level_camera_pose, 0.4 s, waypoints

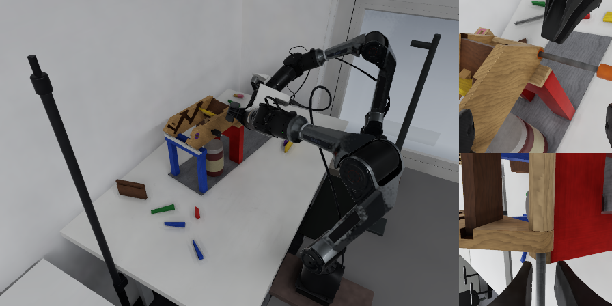R 73 577 942, -69 49 -53, 31 87 39, 14. L 55 519 798, -15 53 83, 93 36 -7, 88. Camera 775, 0 63 78, 100 0 0
R518644486431549447531587539014 L514630449485553583593536493088

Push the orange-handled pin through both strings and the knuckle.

R522642487432549446531587539013 L514630449486554583593536493088
